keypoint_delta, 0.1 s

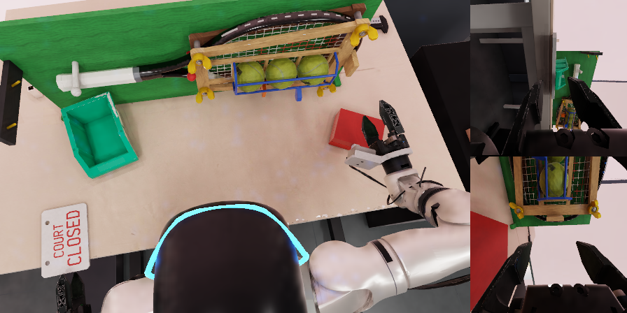R 293 552 276, -25 -2 97, 2 -100 -2, 69. L -364 685 -59, -33 7 94, -3 -100 7, 34. Camera 692, 0 95 31, 100 0 0

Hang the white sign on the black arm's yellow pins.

R500500500500504500500495500 L495507513503495500501486504
